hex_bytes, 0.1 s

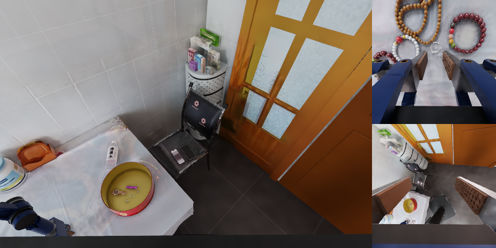R 510 253 222, -1 84 55, 76 36 -54, 75. L -557 988 156, 0 100 0, -60 0 80, 28. Base. Camera 1013, -1 75 66, 100 1 0

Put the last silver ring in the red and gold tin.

80080080080080080000B8027FE80E8008008009D9800800800
